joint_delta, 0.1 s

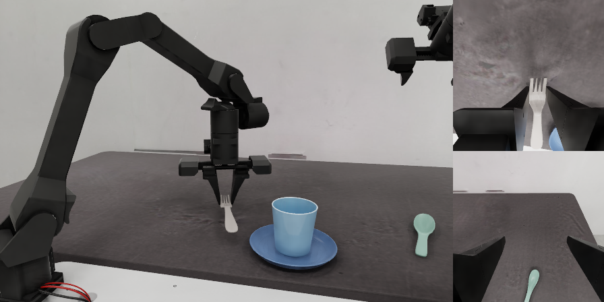R joints -1 71 79 -46 0 0, 358 -310 295, 78 0 -63, 0 -100 0, 86. L joints -38 112 84 -62 0 -54, 283 80 48, 0 0 -100, 27 -96 0, 19. Camera -333 -52 289, 96 20 -21, 20 -98 0

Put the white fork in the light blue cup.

L494494499506498508489
